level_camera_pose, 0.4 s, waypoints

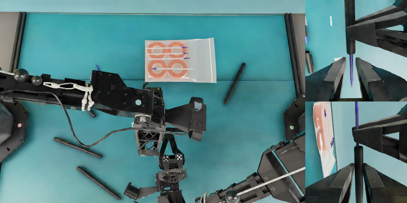R 38 697 135, -11 -1 99, -1 -100 -1, 9. L 2 690 146, 10 100 0, -6 0 -100, 11. Camera 801, 0 95 30, 100 0 0
R509674284489499599499400499009 L501673287510600500494500400011

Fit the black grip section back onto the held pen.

R509674284489499599499400499000 L501667290510600500494500400020
